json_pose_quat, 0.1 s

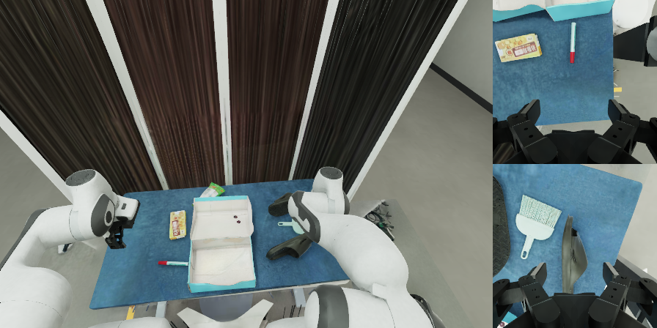R 403 -370 240, -2 -5 -100, -93 -37 3, 72. L 324 349 327, 1 0 -100, -100 1 -1, 85. Camera -72 -66 1127, 68 -2 -73, -2 -100 1
{"right": {"position": [0.403, -0.370, 0.240], "rotation": [0.025, 0.827, -0.562, 0.006], "gripper": 0.072}, "left": {"position": [0.324, 0.349, 0.327], "rotation": [0.001, -0.704, 0.711, -0.004], "gripper": 0.085}}

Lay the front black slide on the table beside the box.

{"right": {"position": [0.401, -0.370, 0.238], "rotation": [0.029, 0.828, -0.560, 0.001], "gripper": 0.073}, "left": {"position": [0.325, 0.349, 0.327]}}
